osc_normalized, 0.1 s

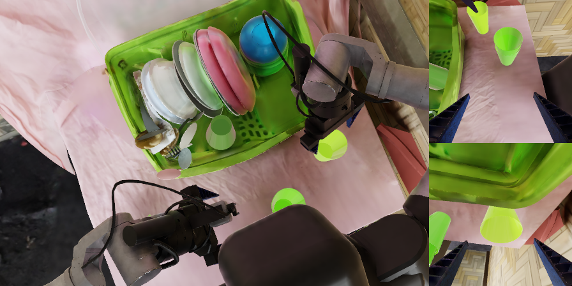R 260 -324 131, -27 -5 -96, 22 -98 -1, 103. L 199 -7 187, -6 -69 -72, -99 10 -1, 101. Camera 134 48 1278, 20 -10 -97, -44 -90 0

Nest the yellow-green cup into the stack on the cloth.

[0.000, 0.000, 0.000, 0.000, 0.000, 0.000, -1.00, 0.000, -0.002, 0.001, 0.000, 0.000, 0.000, -0.96]
